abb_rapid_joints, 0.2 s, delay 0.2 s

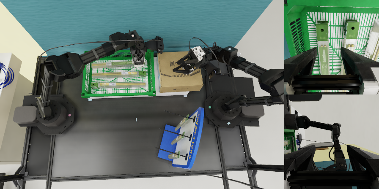R joints -56 -17 49 99 91 148, 119 -165 301, -41 90 13, 6 -12 99, 56. L joints 28 32 -27 0 83 26, 243 -3 149, 0 -4 -100, -100 -3 0, 42. Camera -251 1 1032, 33 -1 -95, -4 -100 0
T_ROB_R: MoveAbsJ [-56.0,-16.7,49.2,98.5,90.9,147.6], vmax, fine, tool0;
T_ROB_R: g_MoveTo 56.4;
T_ROB_L: MoveAbsJ [27.7,31.7,-27.3,0.2,82.8,26.4], vmax, fine, tool0;
T_ROB_L: g_MoveTo 41.5;

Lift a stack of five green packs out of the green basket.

T_ROB_L: MoveAbsJ [28.6,33.9,-30.1,1.1,85.7,27.3], vmax, fine, tool0;
T_ROB_L: g_MoveTo 42.4;
